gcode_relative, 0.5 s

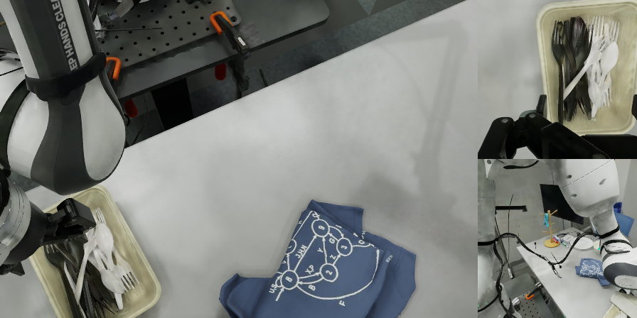R 428 -270 140, 5 1 -100, -7 100 0, 88. Camera 628 -82 808, -31 14 -94, 41 91 0

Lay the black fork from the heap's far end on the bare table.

G91 G1 X-7.7 Y-13.2 Z-5.1 A-1.2 B0.3 C0.4 S88.1
